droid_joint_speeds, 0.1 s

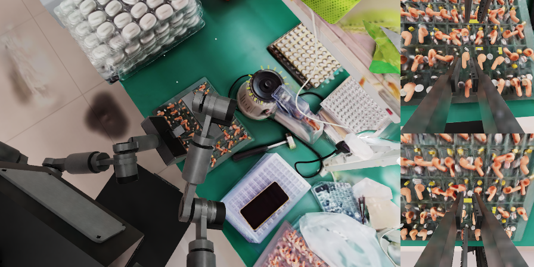R joints 143 -117 -91 -58 -19 110 37, 516 -97 61, 8 -4 -100, -38 -92 0, 12. L joints -84 -123 154 -89 38 85 -31, 458 -58 50, 49 -26 -83, -41 -91 5, 14. Torso joints 595. Base. Camera 326 -194 903, 19 12 -98, 53 -85 0

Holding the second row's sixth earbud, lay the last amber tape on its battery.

[-0.01, -0.02, -0.01, 0.00, -0.01, -0.01, 0.02, 0.89, 0.00, 0.00, 0.00, 0.00, 0.00, 0.00, 0.00, 0.85, 0.000, 0.000, 0.000, 0.00]
